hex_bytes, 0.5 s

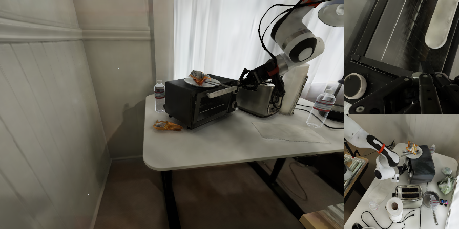R 329 226 752, -77 59 24, -57 -81 17, 1. Camera 413, 0 46 89, 100 0 0

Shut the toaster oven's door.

79D85186680980380BFFF
